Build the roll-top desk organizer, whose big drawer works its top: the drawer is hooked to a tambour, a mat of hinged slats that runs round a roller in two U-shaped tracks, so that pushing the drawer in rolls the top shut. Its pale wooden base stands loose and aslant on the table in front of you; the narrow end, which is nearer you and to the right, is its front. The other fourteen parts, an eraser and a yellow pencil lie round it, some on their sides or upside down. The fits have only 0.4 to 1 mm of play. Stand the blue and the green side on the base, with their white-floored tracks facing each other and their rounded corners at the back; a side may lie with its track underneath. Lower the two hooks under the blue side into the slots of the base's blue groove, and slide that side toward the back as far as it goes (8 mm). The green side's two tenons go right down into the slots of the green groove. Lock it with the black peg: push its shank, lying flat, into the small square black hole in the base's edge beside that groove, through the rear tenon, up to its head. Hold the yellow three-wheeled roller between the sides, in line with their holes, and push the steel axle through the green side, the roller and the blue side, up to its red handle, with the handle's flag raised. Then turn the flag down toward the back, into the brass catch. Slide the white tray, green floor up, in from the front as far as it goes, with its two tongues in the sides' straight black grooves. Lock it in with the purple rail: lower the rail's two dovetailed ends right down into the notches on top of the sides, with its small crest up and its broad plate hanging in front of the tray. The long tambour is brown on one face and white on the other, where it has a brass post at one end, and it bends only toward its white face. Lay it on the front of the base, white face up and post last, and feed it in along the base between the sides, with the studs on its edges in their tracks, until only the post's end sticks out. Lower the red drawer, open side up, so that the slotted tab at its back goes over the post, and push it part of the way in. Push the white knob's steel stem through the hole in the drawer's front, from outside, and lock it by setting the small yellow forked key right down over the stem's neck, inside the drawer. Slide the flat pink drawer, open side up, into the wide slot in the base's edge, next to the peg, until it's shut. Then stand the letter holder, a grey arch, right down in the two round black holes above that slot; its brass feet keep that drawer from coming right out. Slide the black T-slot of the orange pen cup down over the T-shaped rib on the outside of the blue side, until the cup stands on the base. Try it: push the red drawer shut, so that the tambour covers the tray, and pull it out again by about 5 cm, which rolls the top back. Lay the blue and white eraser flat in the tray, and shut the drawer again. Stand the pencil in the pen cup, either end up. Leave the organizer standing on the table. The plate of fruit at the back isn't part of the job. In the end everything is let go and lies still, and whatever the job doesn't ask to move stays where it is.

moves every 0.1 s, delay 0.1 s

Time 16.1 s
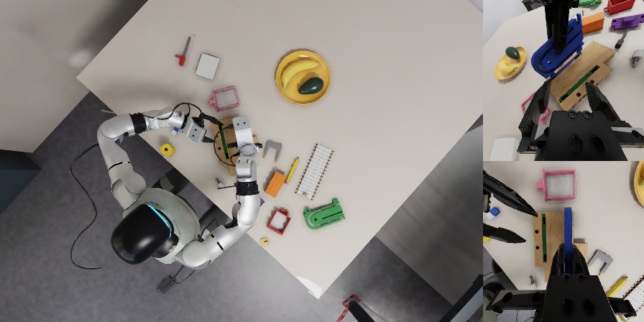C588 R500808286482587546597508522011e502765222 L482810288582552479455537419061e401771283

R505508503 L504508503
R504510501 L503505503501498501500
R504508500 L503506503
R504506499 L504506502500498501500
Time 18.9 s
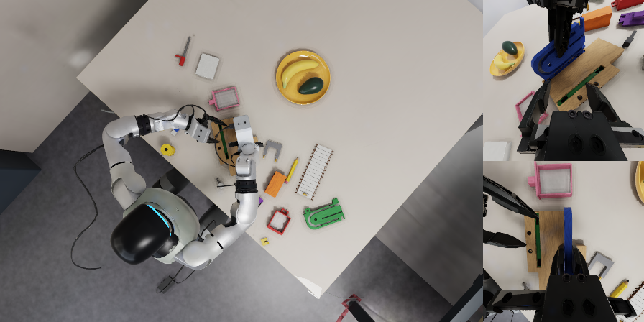C588 R502813287485587547598505521011e501768222 L485814288582553481458535416061e404775282

R499505501
R500506500
R500508500
R500508500
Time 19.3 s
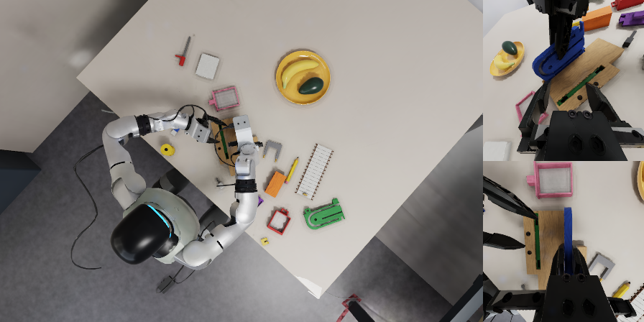C588 R502814287486587547598505521011e501768223 L485814288582553481458535416061e404775282

R500508501
R500508500
R501506500
R501503500
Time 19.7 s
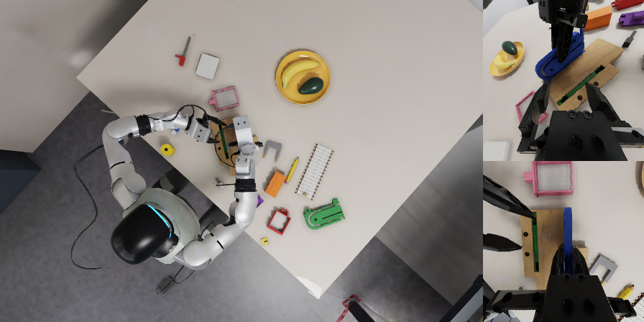C588 R502816288486587547598505521011e500769223 L485814288582553481458535416061e404775282

R501503499
R500502499
R500502499
R500502499
R500502499
R500502499
R500503499
R500503500
R500503500
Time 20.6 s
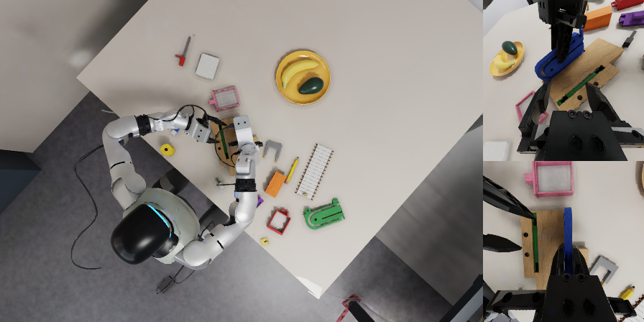C588 R502816288485587548598505522011e500770223 L485814288582553481458535416061e404775282

R500503500
R500503499
R500503499
R500503498
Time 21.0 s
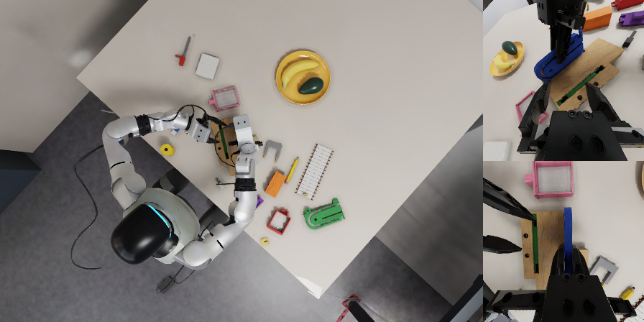C588 R502816288485587548598505522011e500769223 L485814288582553481458535416061e404775282

R500503498
R500503498
R500503498
R500503501500500500491
R499502503
R499502505501500500491
R499502505
R499502504
